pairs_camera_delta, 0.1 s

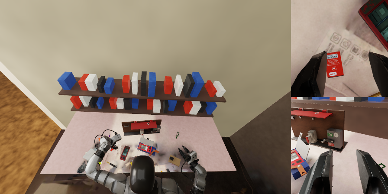R 265 379 812, -50 -58 64, 87 -33 37, 29. L -248 407 927, 26 55 80, 54 60 -59, 53. Camera 1021, 3 -70 -72

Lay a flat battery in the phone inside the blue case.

R: grip=+1 | L: position x=-13 y=+2 z=+0 rotation rx=-0.3 ry=-2.7 rz=-0.7 grip=-1
